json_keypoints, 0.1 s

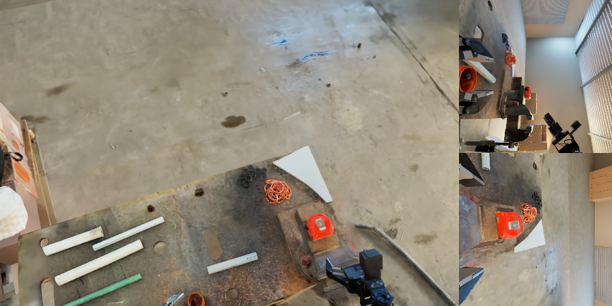R 355 -338 245, 79 19 -58, 24 -97 0, 107. L 226 124 127, 66 -74 7, -75 -67 1, 44. Camera 80 -5 1337, 49 1 -87, 2 -100 0
{"right": {"points": [260.0, -360.9, 314.1, 340.2, -276.4, 244.5, 370.1, -399.4, 244.7]}, "left": {"points": [145.8, 213.6, 119.4, 201.6, 102.9, 127.4, 249.5, 145.6, 127.0]}}

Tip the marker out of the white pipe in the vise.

{"left": {"points": [127.0, 234.7, 146.9, 182.4, 123.7, 154.2, 230.7, 166.6, 153.9]}}
